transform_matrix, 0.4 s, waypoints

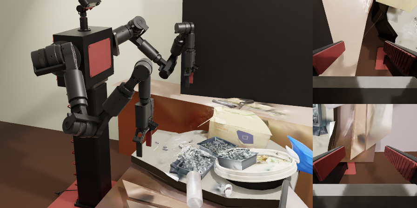R 434 -435 218, -2 1 -100, -1 -100 -1, 86. L 379 461 232, 1 -2 -100, 2 -100 2, 86. Camera 937 -1676 912, -32 88 -34, 94 34 0
right matrix: 1.000 -0.014 -0.022 0.434 -0.013 -1.000 0.009 -0.435 -0.022 -0.009 -1.000 0.218; gripper: 0.086
left matrix: 1.000 0.016 0.011 0.379 0.017 -1.000 -0.018 0.461 0.011 0.018 -1.000 0.232; gripper: 0.086

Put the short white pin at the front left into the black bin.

right matrix: 1.000 -0.014 -0.022 0.433 -0.013 -1.000 0.009 -0.435 -0.022 -0.009 -1.000 0.217
left matrix: 0.994 0.105 -0.020 0.387 0.104 -0.994 -0.033 0.429 -0.023 0.031 -0.999 0.211
